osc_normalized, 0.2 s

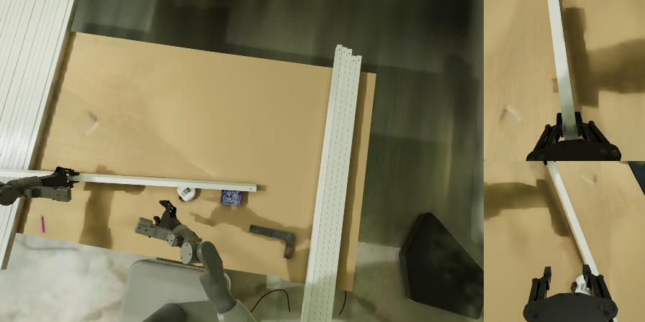R 424 21 131, 41 64 -65, 90 -21 37, 51. L 489 345 63, 40 -47 -79, -90 -4 -43, 19. Camera 360 -260 1466, 20 4 -98, 18 -98 0

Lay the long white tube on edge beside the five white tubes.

[-0.060, 0.130, -0.048, -0.044, -0.020, 0.106, -0.40, -0.146, -0.066, -0.006, 0.007, 0.006, -0.017, 1.00]
